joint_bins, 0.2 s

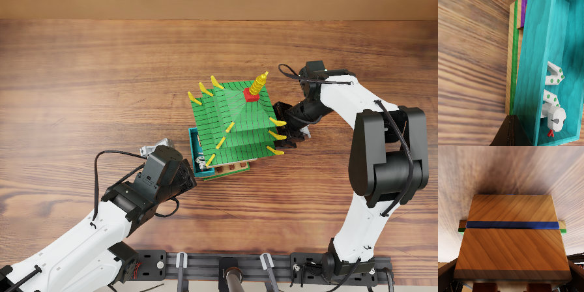R joints 8 116 76 -57 -42 80, 322 -93 62, -17 66 -73, -97 -25 0, 63. L joints -33 60 22 -15 3 -57, 218 99 65, 49 -36 -79, 26 -81 53, 0. Camera -7 14 837, 36 2 -93, 2 -100 -1

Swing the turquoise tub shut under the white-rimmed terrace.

128 128 128 128 128 128 62 119 131 129 130 119 117 0
